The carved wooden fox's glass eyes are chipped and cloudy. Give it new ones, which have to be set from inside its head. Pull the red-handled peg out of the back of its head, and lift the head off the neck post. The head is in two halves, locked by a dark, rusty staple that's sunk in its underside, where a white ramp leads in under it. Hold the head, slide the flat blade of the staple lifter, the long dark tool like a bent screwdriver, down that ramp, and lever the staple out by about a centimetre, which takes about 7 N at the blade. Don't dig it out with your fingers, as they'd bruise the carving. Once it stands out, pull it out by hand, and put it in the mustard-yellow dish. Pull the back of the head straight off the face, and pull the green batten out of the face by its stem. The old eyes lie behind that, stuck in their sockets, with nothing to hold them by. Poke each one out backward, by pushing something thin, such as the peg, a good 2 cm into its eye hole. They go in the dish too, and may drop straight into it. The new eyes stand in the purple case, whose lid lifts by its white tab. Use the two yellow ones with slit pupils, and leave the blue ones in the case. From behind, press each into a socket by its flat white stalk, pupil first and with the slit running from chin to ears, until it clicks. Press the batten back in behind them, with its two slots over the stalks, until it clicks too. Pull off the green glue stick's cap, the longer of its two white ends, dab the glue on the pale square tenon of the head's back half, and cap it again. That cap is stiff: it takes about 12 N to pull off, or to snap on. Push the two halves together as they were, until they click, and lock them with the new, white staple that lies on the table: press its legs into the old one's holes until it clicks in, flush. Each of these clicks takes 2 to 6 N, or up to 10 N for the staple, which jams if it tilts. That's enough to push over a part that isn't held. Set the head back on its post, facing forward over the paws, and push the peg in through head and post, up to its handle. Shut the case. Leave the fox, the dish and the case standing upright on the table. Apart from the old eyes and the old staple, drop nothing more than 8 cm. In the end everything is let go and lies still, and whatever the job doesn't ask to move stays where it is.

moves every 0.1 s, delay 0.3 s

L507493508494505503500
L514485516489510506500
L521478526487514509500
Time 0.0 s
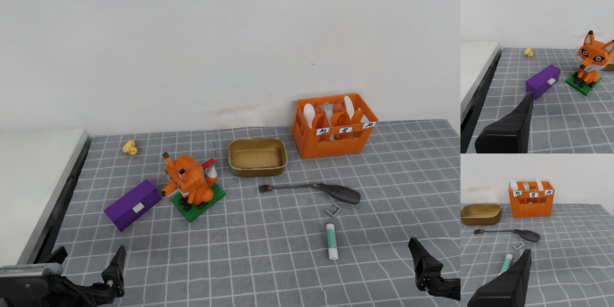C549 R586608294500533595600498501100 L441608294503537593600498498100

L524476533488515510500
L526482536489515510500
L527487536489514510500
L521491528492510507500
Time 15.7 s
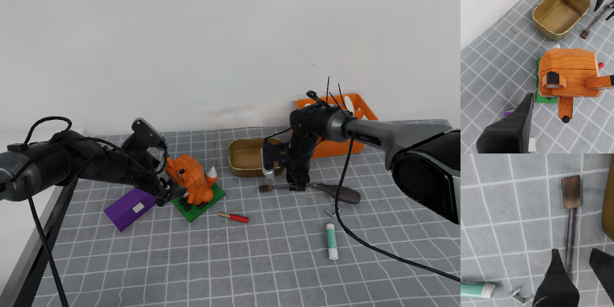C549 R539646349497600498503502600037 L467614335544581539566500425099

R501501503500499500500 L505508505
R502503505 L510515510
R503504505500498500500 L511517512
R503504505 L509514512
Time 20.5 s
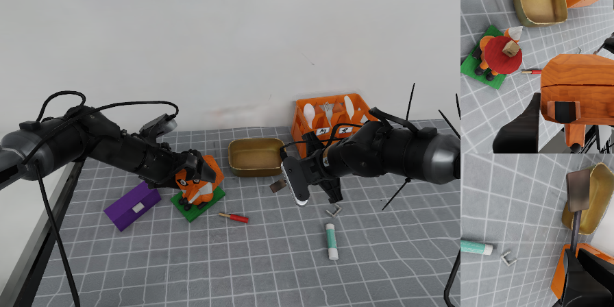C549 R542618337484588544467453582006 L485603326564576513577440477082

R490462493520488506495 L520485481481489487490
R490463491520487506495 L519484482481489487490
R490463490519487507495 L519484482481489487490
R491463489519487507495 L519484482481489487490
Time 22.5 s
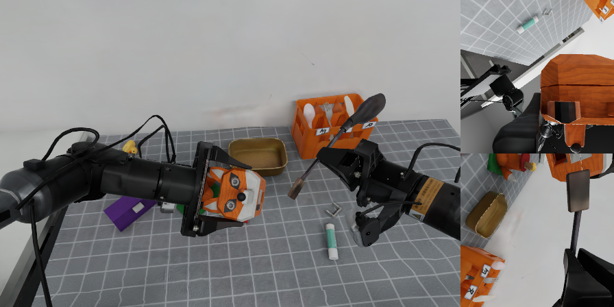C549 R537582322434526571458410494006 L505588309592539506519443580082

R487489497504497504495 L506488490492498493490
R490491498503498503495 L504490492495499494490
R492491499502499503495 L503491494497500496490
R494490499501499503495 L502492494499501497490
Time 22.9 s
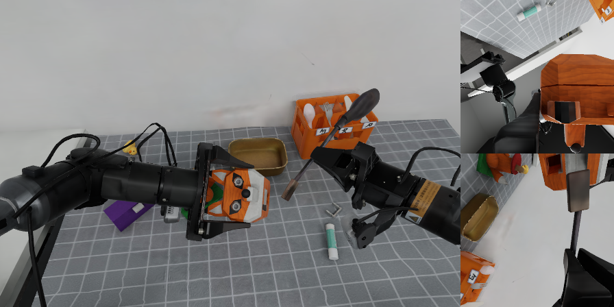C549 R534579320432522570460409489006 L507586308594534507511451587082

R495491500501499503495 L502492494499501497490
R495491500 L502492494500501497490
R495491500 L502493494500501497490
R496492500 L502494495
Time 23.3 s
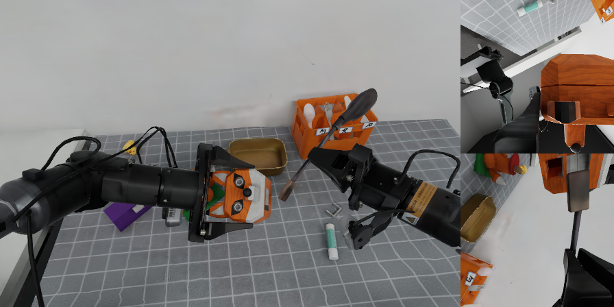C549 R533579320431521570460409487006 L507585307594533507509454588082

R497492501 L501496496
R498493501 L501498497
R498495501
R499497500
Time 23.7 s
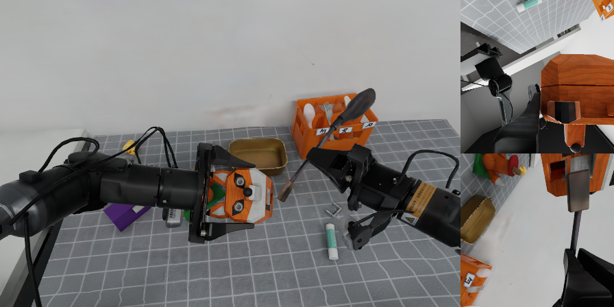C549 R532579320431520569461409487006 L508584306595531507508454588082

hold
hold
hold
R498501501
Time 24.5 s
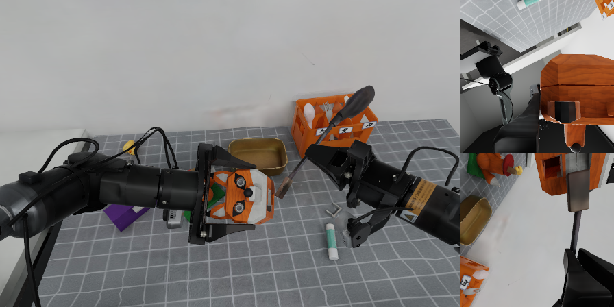C549 R531577320430519569463408487006 L508583306595530507508454588082

R495502502
R498502502
R500502501
hold
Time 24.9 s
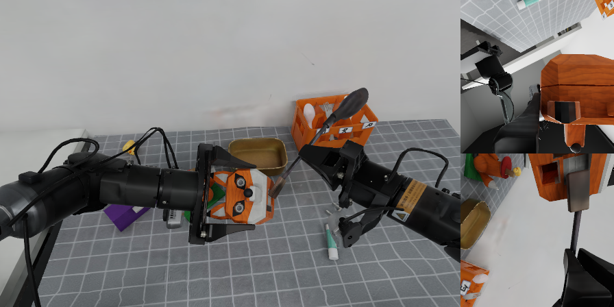C549 R528578320430518569464407488006 L508583306595530507508454588082

hold
hold
hold
hold
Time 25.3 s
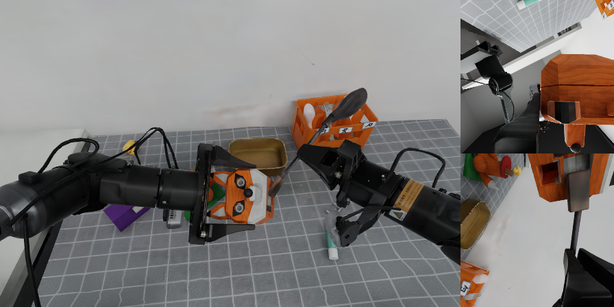C549 R528578321430518569464407488006 L508583306595530507508454588082

hold
R500500499
R499498498
R498497497
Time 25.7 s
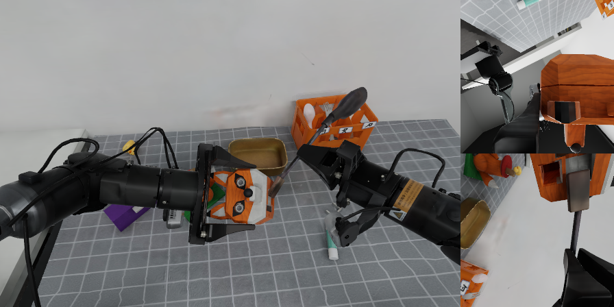C549 R528578321430518569463408487006 L508583306595530507508454588082

R498495497
R499495498502499503495
R500496500504497506495
R499497500506496508495
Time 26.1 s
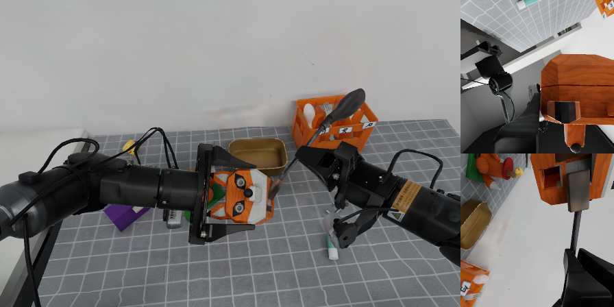C549 R527579320430520569462408488006 L508583306595530507508454588082

R498499499507494509495
R498500498506494508495
R498500498506494508495
R498500498504495506495
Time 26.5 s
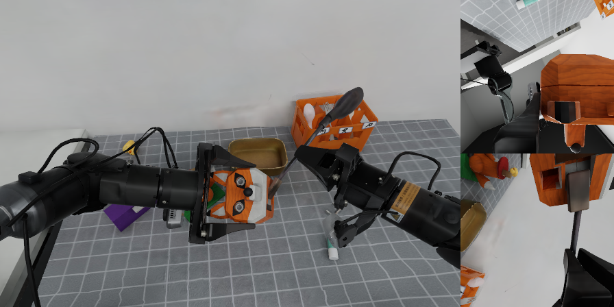C549 R527578321428512568468407483006 L508583306595530507508454588082

R499500497502497504495
R499499497
R499500497
R499500497
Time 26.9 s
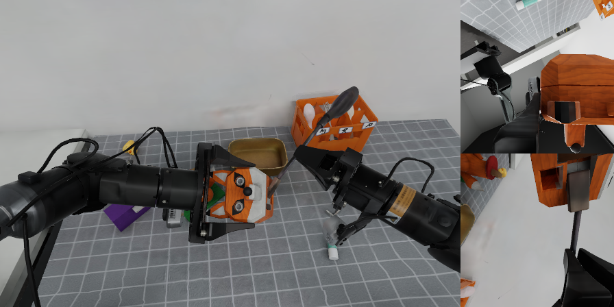C549 R526578321424505565474406477006 L508583306595530508508454588082

R499500497
R499499497
R500500498
hold
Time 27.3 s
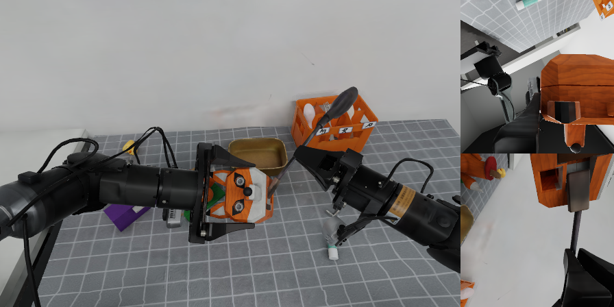C549 R526578321424504565475406476006 L508583306595530507508454588082

hold
hold
hold
hold
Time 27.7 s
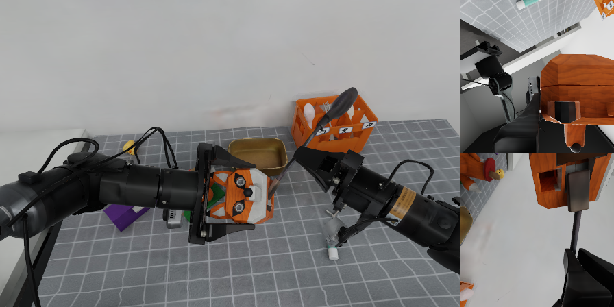C549 R526578320424503564475406476006 L508583306595530507508454588082

hold
R498502499501499501495
R496504498502497503495
R495505497502497502495
R494505496
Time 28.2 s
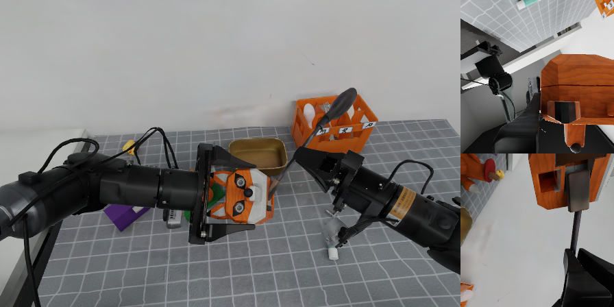C549 R526578320423503564476406476006 L508583306595530507508454588082

R493505495501498498495
R494505495
R495504496
R496503498
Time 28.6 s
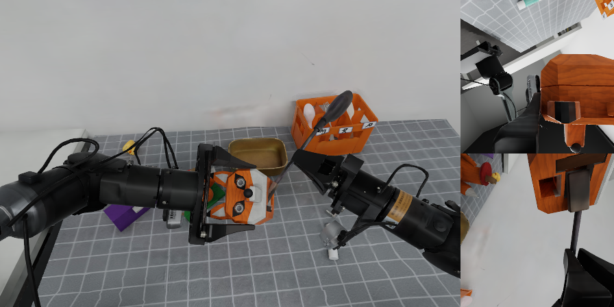C549 R525579320422500562480406474006 L508583306595530507509454588082

R497503499
R497503499
R497503499
R498503499
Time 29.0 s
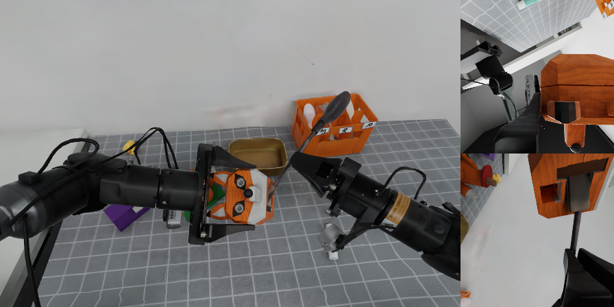C549 R524579319421500562479406473006 L508583306595530506509454588082

R498502499
R499502500
hold
hold
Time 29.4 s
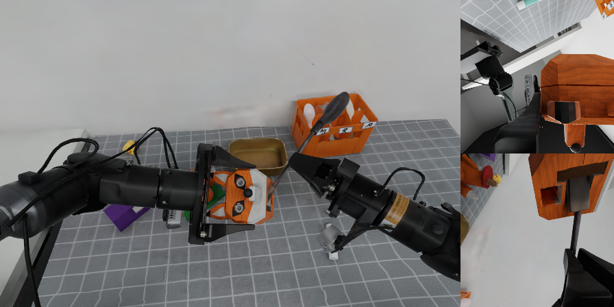C549 R524580318421501562479406474006 L508583306595530507508454588082

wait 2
R500501503499497499495
R500502505498495497495
R498501505497492496495
R497501505497491495495
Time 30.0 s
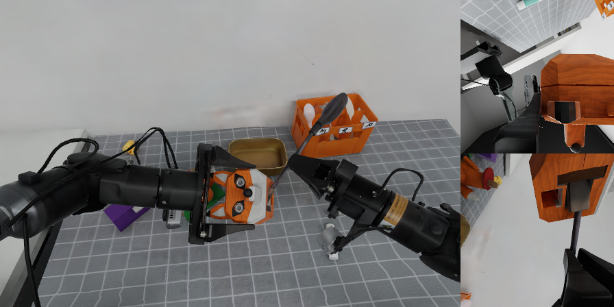C549 R523580318421501561478406474006 L508584306595530507508454588082

R496501505497490494495
R496501505497490494495
R496501503497490494495
R496501502497490494495
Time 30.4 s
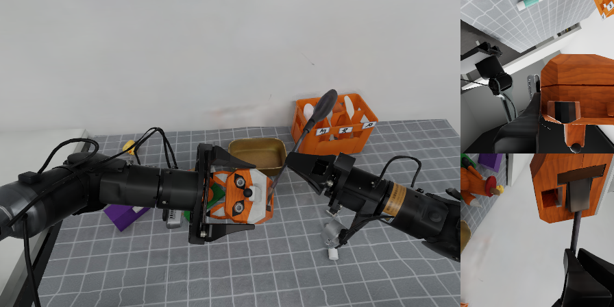C549 R522580319416505553478406474006 L508584306595530507508454588082

R496501502497490494495
R496502502496489494495
R496502502496489494495
R496502502496490494495
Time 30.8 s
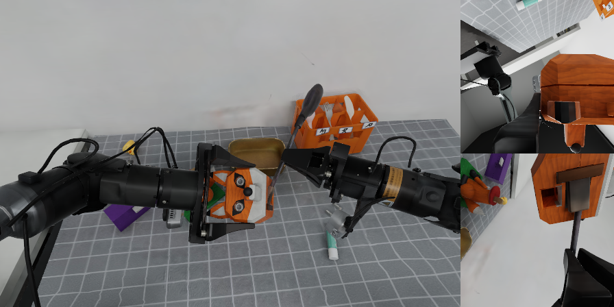C549 R520580321411512543475406475006 L508583306595530508508454589082

R495502502497490494495
R495502502497490494495
R497501502498493496495
R499501501498497498495
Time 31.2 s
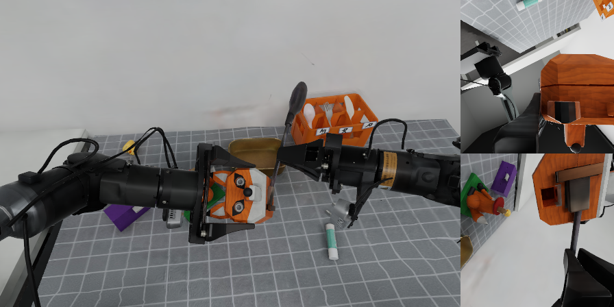C549 R519581321407519531473407475006 L508584306595530507508454588082

hold
hold
hold
R506497505502506502495
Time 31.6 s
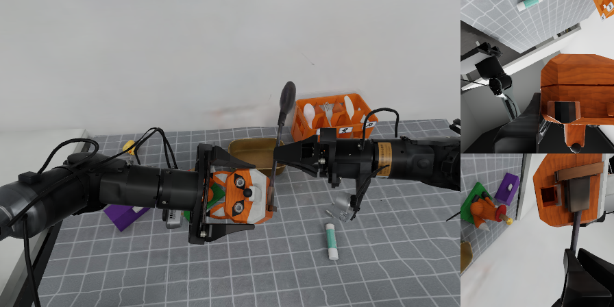C549 R517581322406523524471408475006 L508584306595531507508454588082

R512493508503511505495
R517491510504513506495
R520489511505514505495
R522487512505514505495 L499500502
R523486511505513505495 L498501504
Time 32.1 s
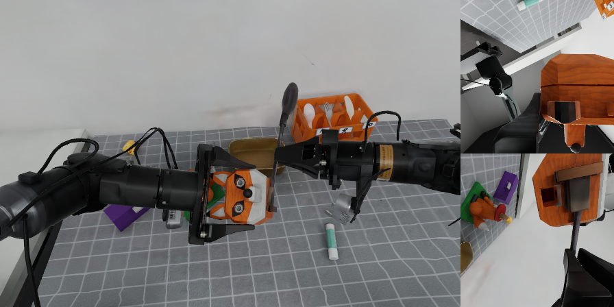C549 R518581321406521527473407476006 L508584306595530507509454588082

R529498514500515500495 L498501505
R534508516495516496495 L498502506
R529520516490517494495 L498502505
R521529514487518493495 L498502505
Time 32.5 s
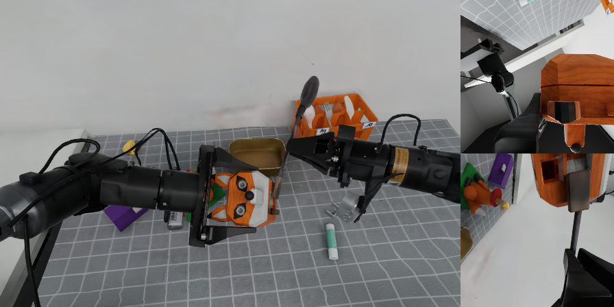C549 R524578324409515539474406477006 L508583305595529505510454588082

R515536511487518491495 L498502504
R513537510486518491495 L499502503
R513535510487518492495 L499501502
R513534510486519492495
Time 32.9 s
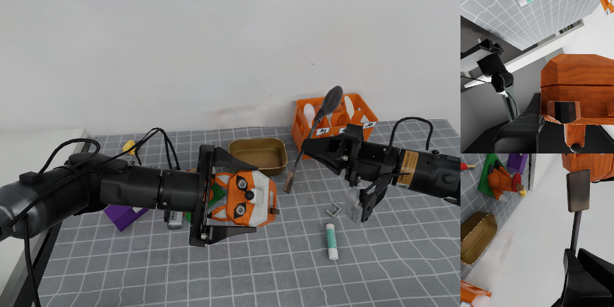C549 R532586329418527551464407492006 L508583305595529505510454588082

R514534510486519492495
R514536510485519492495
R515536510484518492495
R515535510485518491495
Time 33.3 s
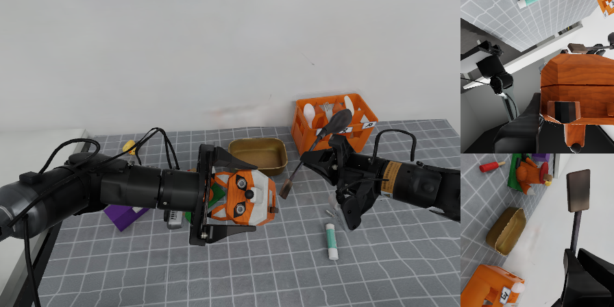C549 R535598331432543560455411513006 L508583305595530506509454588082

R515532510485517492495
R515530509485517492495
R516531506485516492495
R517532503484516492495
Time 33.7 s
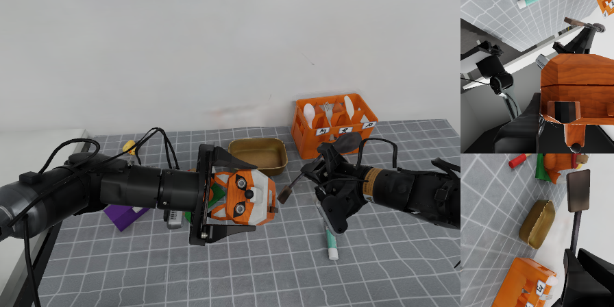C549 R539610333449560562452421538006 L508583305595530506509454588082

R519534501483516491495
R520534499483516491495
R521533498483515491495
R521532498482514490495
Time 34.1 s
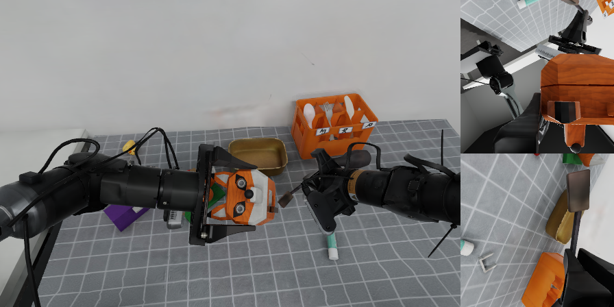C549 R543622334466575557452434558006 L508583305595530506509454588082

R519529500482513490495
R518527502482513491495
R515522507482514492495
R513519511482515493495
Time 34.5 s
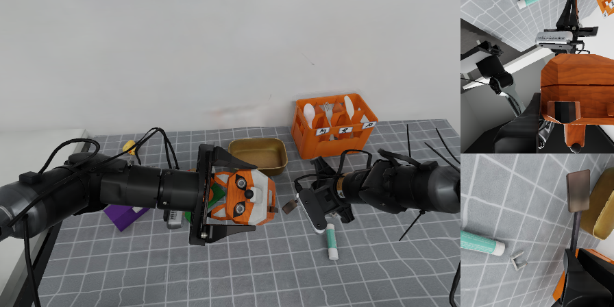C549 R549633333482588545458452577006 L508583305595530506509454588082

R508513519482516494495
R504509523482516495495
R498506527482516498495
R495505526482514499495
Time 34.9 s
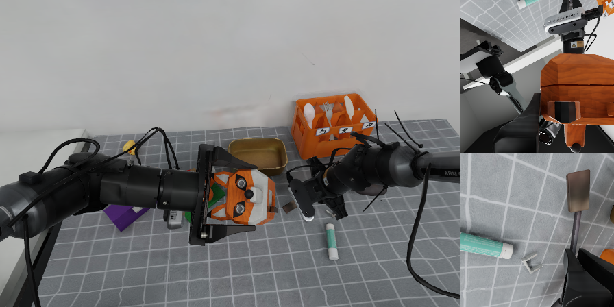C549 R551641337496596528467472590006 L508583305595530506509454588082

R496503519485511500495
R498507511489507501495
R501510505491505500495
R501512504493504500495
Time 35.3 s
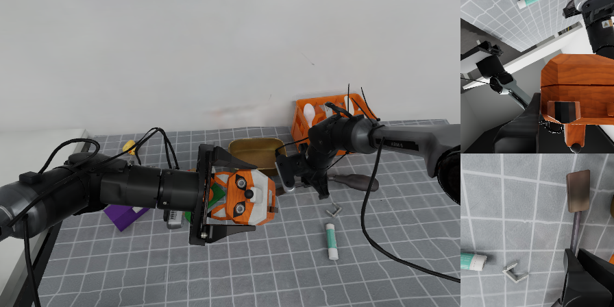C549 R548644347500599512482488598006 L508583305595530506509454588082

R502510503495503500495
R502507503496503501495
R503504502496503501495
R503503502496503501495
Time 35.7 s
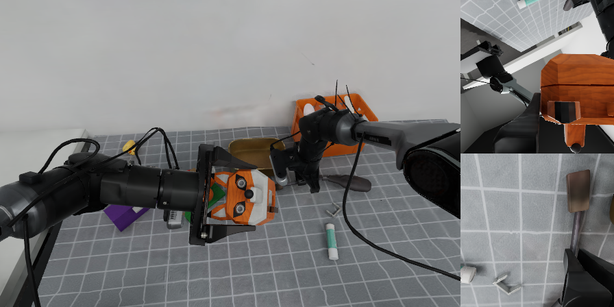C549 R546648351500600504487496599006 L508583305595530506509454588082

R503503502496502500495
R503503502497502500495
R504501500497502500495
R505501499498502500495
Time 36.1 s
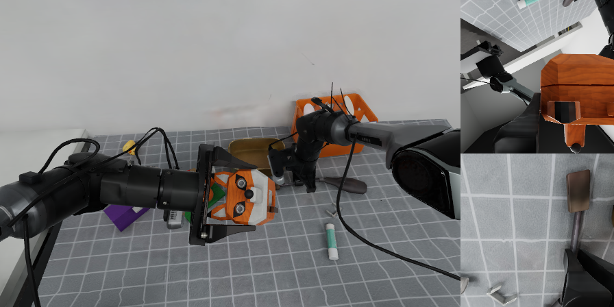C549 R545651352499600501489498599006 L508583305595530506509454588082

R505500499
R505501498
R505501498
R505500498
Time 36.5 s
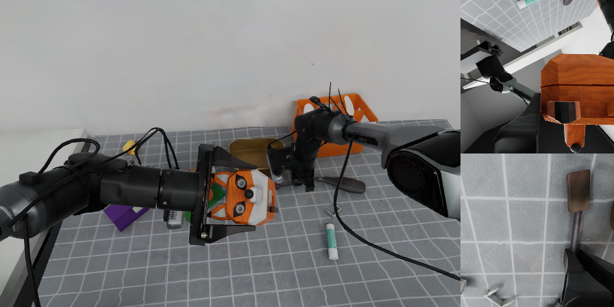C549 R545651353499600500490500599006 L508583305595530506509454588082

R505500498
R504501499
R503501498
R502500498
R501500498
R501500498
